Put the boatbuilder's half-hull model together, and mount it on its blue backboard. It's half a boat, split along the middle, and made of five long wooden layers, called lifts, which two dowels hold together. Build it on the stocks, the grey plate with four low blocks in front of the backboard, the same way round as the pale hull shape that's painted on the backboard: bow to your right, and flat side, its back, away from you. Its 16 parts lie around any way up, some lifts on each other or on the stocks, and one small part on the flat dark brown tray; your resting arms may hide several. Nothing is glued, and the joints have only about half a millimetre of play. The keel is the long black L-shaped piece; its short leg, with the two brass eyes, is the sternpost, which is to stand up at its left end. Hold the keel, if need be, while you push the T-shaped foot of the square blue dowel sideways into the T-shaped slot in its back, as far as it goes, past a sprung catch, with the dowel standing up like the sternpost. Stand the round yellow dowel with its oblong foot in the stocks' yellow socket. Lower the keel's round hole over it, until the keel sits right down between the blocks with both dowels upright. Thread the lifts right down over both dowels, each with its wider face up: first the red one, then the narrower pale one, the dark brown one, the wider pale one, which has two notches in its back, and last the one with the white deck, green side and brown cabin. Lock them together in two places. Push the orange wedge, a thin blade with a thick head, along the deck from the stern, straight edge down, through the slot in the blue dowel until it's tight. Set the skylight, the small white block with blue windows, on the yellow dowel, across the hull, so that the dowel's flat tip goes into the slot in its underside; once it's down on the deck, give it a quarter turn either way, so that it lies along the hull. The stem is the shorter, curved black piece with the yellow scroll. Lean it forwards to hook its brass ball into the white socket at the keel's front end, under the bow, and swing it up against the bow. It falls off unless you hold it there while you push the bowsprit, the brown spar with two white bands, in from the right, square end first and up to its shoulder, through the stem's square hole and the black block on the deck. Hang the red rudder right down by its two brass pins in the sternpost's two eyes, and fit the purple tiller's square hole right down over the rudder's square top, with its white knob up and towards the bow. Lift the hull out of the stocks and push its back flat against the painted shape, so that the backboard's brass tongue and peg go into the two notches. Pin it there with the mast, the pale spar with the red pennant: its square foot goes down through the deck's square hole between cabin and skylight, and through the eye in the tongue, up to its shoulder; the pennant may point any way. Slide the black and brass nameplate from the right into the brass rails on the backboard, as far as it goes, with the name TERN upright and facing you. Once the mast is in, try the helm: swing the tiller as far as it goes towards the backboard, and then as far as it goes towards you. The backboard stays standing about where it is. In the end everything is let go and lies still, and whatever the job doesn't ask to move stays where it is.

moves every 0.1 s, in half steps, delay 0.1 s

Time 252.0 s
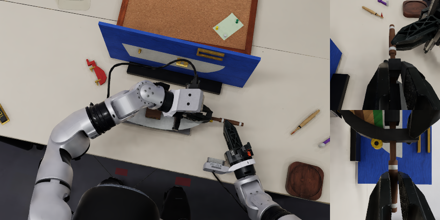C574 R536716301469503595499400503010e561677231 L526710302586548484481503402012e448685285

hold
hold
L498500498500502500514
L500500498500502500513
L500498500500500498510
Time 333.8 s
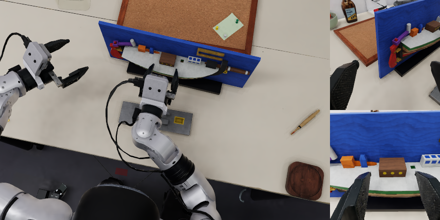C574 R497703331523519595597501476053e517704256 L447694337577526558560500420081e407670265

hold
hold
hold
R519494494500502502477 L498502482502504500500
R538488488501506504477 L494504464502506500500
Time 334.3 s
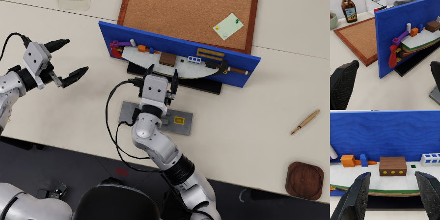C574 R498703331523520595597501476048e518704255 L447695337577526558560500420081e406669265

R559480479501508506487 L492506442502510500500
R570474475502510508500 L492494434503512497500
R594476463500514508500 L493504411507518492500
R616482457498518509500 L494510395508524488500
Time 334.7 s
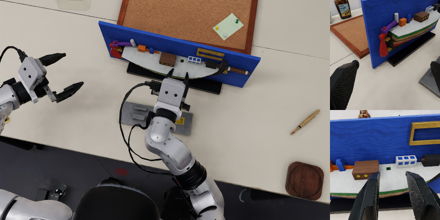C574 R509701327528521594596504471030e523706252 L444697327580527554556501417081e404666259

R629508462490522508500 L494506395508524488500
R629532472482524510500 L493500408507520492500
R627558483476528513500 L494496432505512495500
R627572489475530516500 L495500448502508498500
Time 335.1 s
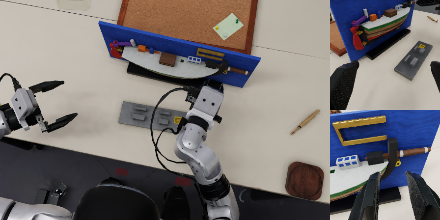C574 R530703321540529587590505457030e532707246 L443699310587522543544501410081e402661254

R631578490473534516500 L496502472
R635574490475536518500 L495504487
R639566481475534518500e542476497 L495506495
R640556474477532515500e547470500 L493508495
